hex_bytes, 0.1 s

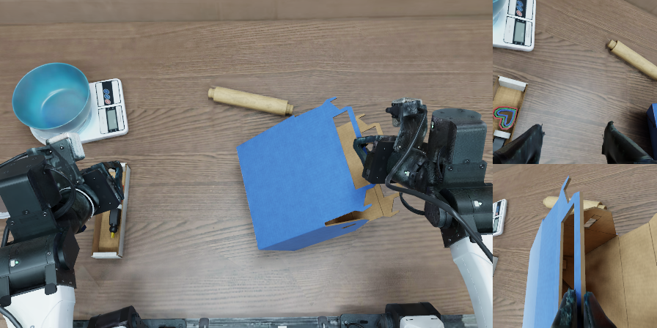R 185 645 279, -47 63 62, 86 47 19, 6. L -244 660 238, 13 67 73, 91 -37 17, 36. Camera 900, -1 93 36, 100 1 0

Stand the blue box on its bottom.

7F97A68037C77EC7C3FFF80080080080080080099E
